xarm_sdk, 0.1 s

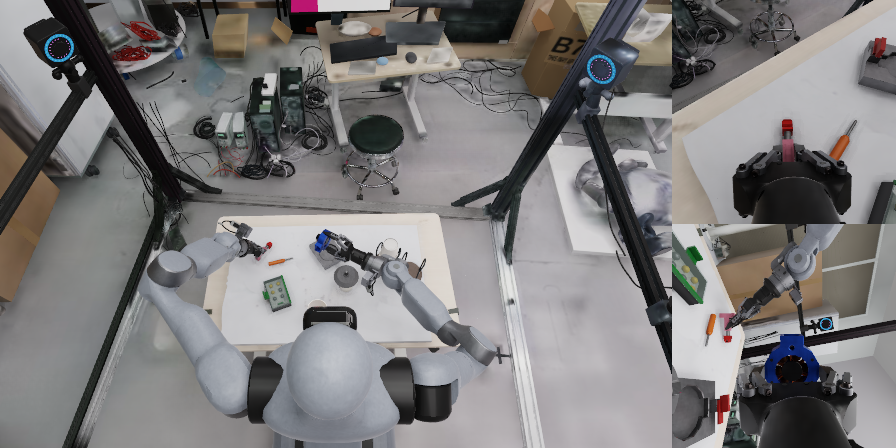R 577 33 200, 52 85 -2, 16 -7 98, 76. L 633 288 22, 42 -29 -86, -57 -82 0, 16. Camera -157 -11 1459, 54 0 -84, -1 -100 0
right.set_servo_cartesian([577.0, 32.6, 199.5, 91.2, -10.1, 148.6])
right.set_gripper_position(719)
left.set_servo_cartesian([633.2, 288.3, 22.5, -179.9, -30.4, -34.9])
left.set_gripper_position(155)

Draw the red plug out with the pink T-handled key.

right.set_servo_cartesian([576.9, 32.7, 199.4, 91.2, -10.1, 148.5])
right.set_gripper_position(334)
left.set_servo_cartesian([635.4, 290.0, 20.3, -179.9, -30.5, -34.7])
left.set_gripper_position(0)
